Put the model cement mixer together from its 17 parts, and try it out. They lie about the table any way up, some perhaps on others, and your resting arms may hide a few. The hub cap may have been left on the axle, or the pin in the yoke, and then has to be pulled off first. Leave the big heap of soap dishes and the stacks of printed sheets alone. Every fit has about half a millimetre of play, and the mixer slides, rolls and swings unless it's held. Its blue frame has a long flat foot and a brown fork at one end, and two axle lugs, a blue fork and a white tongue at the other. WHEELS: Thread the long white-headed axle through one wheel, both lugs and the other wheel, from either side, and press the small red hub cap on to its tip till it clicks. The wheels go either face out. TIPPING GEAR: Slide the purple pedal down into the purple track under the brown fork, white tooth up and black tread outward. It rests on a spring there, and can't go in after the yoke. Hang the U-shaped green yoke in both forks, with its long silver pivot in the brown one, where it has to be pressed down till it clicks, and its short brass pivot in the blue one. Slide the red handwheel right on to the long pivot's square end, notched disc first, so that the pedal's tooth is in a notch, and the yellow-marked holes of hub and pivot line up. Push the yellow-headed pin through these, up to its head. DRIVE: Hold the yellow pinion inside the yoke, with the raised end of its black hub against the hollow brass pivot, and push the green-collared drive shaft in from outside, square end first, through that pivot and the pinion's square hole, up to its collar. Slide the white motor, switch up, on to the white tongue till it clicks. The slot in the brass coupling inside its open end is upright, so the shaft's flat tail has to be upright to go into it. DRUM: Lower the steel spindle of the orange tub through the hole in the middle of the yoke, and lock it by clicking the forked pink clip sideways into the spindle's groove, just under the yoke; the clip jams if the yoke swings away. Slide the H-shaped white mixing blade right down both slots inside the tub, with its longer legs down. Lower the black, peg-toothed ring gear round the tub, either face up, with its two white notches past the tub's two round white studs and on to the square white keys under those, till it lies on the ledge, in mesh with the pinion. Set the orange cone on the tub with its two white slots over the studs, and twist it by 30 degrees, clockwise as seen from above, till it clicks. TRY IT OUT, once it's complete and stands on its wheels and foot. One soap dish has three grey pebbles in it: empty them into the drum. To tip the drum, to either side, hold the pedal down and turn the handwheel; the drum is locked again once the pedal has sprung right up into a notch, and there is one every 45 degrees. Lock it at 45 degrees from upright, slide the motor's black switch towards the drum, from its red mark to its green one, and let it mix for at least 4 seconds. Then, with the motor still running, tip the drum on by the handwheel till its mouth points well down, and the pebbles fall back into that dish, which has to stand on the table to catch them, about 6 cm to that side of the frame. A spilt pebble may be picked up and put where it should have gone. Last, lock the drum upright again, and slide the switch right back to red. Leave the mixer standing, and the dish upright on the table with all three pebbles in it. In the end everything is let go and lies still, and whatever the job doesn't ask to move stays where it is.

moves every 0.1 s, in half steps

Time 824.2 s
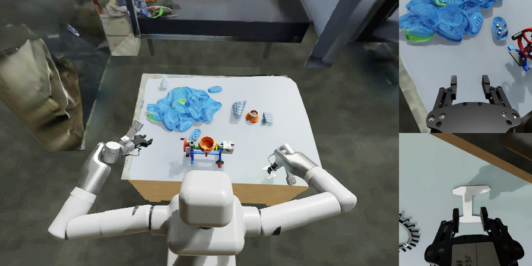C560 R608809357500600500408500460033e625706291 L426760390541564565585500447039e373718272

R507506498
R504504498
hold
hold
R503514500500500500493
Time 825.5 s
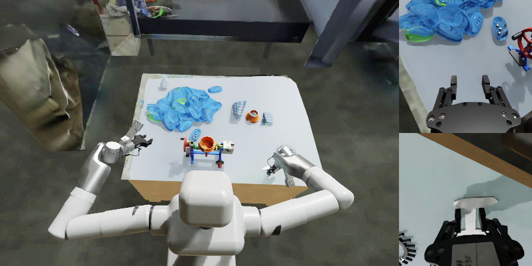C560 R609816357500600500408500460027e625707294 L426760390541564565585500447039e373718272

R500508500e500512500
R500504500e501512499
R503506497499500501494
R503506497500500500494
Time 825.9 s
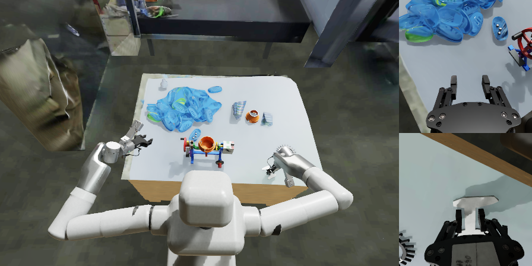C560 R609817358499600500409499460023e625708294 L426760390541564565585500447039e373718272

R503504497499500499484
R503504497499500499487
R504502498499500499492
R503502497500500500494
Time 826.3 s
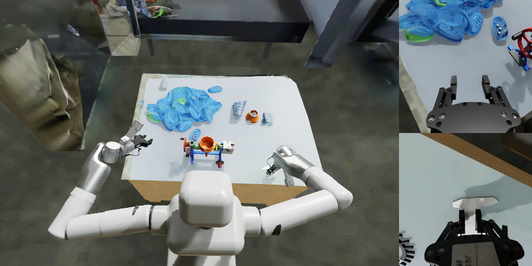C560 R609817357499600500409499459015e625708294 L426760390541564565585500447039e373718272

R503502497500500500494
R503502497500502500494
R503502497
R503502497
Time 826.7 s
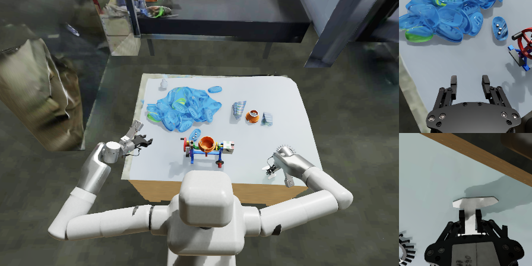C560 R609817358499600500408499460015e625708294 L426760390541564565585500447039e373718272

R503502497
R503502497
R503502497
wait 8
R501484499
R501466499
R497454506
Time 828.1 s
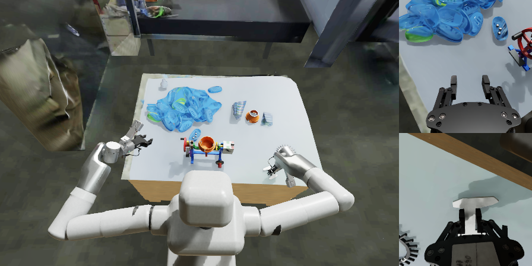C560 R610814356500600499408499460015e625708292 L426760390541564565585500447039e373718272

R495450509
R496468507
R497484509
R497494506
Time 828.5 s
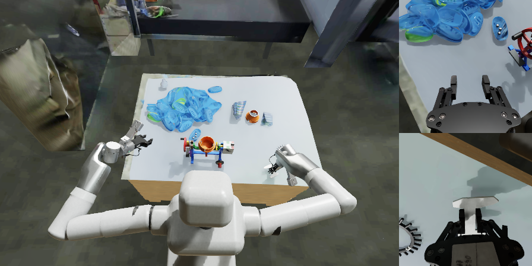C560 R609809356500600499408499460015e626707290 L426760390541564565585500447039e373718272

R497496506
R497496506
R497496506
R497496506
R497496506
R499496504
R500496503
hold
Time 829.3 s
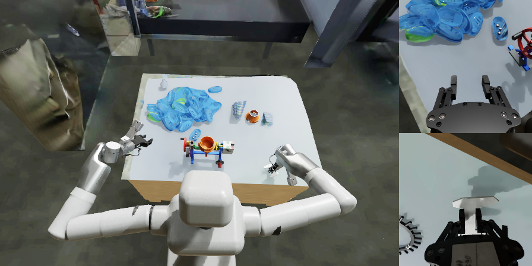C560 R609809357499600500408499460015e626707289 L426760390541564565585500447039e373718272

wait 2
R496492502506498514490 L513492501504514501500
R493486502512496528490 L526484502511528502500
R497482500515498534490 L541470509513530504495
R497480500514500532490 L556462511510528504495
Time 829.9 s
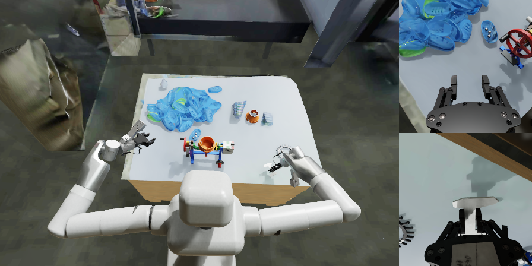C560 R607806358480598507411485457015e627708283 L432756390551561561574504433037e372716275

R500486500509502520490 L544468509509520503495
R496488502508504518490 L543468510509516503495
R487484502508502524490 L553464511509518503495
R490484502508502524490 L564458511509520503495
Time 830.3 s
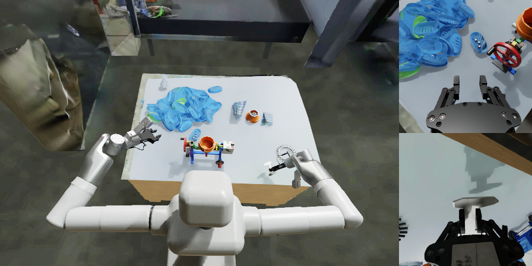C560 R605803358465593513414474456015e628709277 L442750392558558557565509425031e372711282

R489482503506504522490 L561458511507520504495
R486480503505506524490 L563456512509520503495
R486482503505504524490 L563458512509518503495
R484482502505506524490 L563462512507518501495
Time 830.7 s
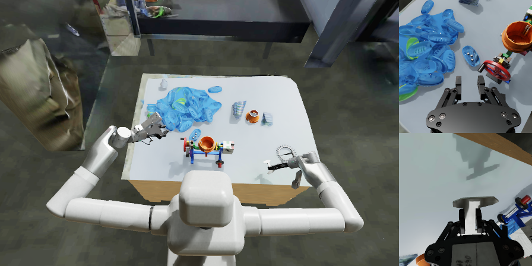C560 R601798359450585518418461457016e628710275 L454742394564556553555514418024e374704290

R482480502502508524490 L565460512509518503495
R480480501502506524490 L564462511507518504500e513480548
R479478502499506524490 L564464511507518504500e516484550
R476478502498508526490 L567468511507518501500
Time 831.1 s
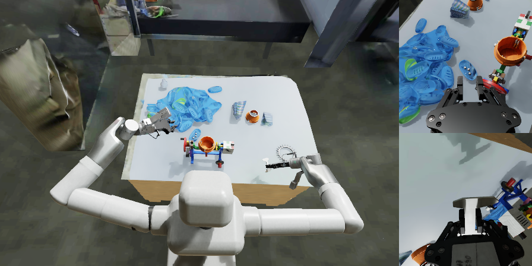C560 R597793360436574522425447461016e628711275 L466735397569555548545519413021e377699300

R475478504498508523490 L567470511507520501500
R473478502498508523490 L568470512509522503500
R469476504495508526490 L570472514510522504500
R472478504495508523490 L564476511509522503500
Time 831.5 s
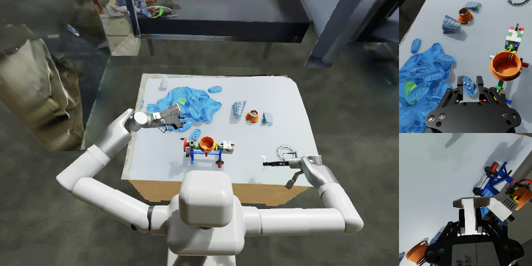C560 R591787361426562525433434466016e628711275 L479729399575553540531525409021e382694310

R465472505491508524490 L561488514510526504500
R455464507487510532490 L561498517513530504500
R448462509485510533490 L540504510506520503500e524502539
R448464509484510532490 L513504504501506501500e508508515
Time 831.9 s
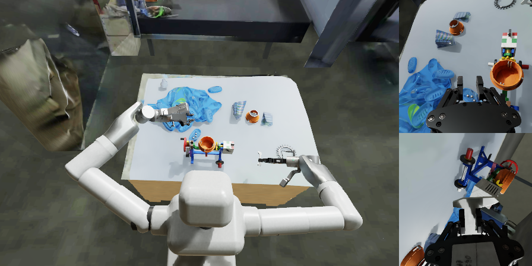C560 R582779363415546527448418477016e628710278 L488728402579552532517531406021e387692318

R445464509481508532490
R445464509480508530490e499510513
R445464509478506529490e499512513
R442462509477506530490
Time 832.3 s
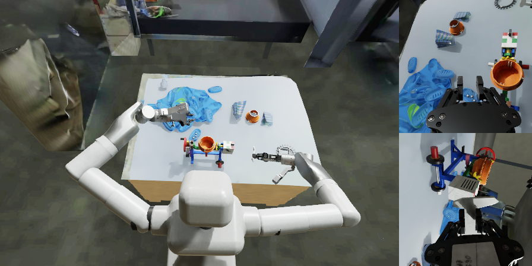C560 R571770366409530527467406493016e627711280 L488728402579552532517531407021e387692318

R444466510475504529490
R442464512477504530490
R444466513475504529490
R445470509475502526490
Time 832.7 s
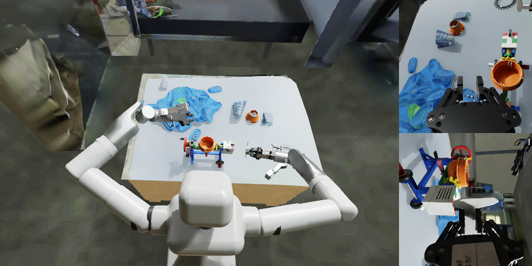C560 R560762369405514527488401510016e627712285 L488728402579552532517531407021e387692318

R466484504485500516490
R470486502486498515490
R469482507484500517490
R468484508486500517490
